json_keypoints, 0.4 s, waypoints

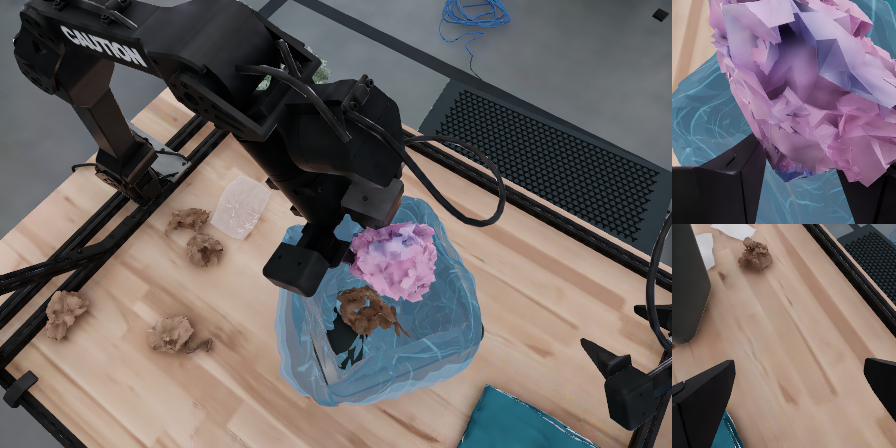R 153 -271 194, 30 60 -74, 89 -45 0, 79. L 42 18 275, 6 -51 -86, -99 -11 0, 36. Camera -110 -60 710, 33 25 -91, 57 -82 -1
{"right": {"points": [116.4, -343.4, 282.1, 108.9, -248.6, 193.8, 197.0, -293.4, 193.5]}, "left": {"points": [35.6, 78.6, 377.8, 14.6, 14.4, 274.8, 69.8, 20.7, 274.6]}}

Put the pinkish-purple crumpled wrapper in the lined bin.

{"right": {"points": [116.5, -343.3, 282.1, 108.6, -248.4, 193.7, 197.2, -293.5, 193.4]}, "left": {"points": [20.4, 48.6, 346.3, -1.3, -11.7, 241.4, 51.7, -7.9, 241.7]}}
